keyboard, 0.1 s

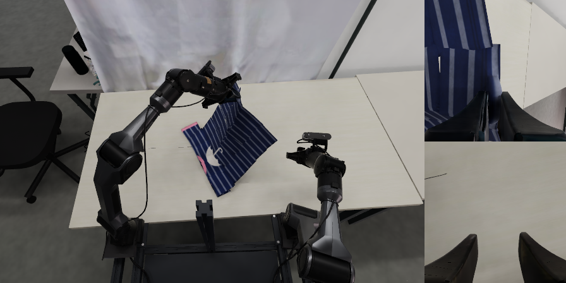R 323 763 397, 8 80 59, 99 1 -15, 36. L 63 594 530, 71 64 29, 65 -75 6, 12. Camera 939, -2 86 51, 100 2 0

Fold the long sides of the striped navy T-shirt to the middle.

L> x12
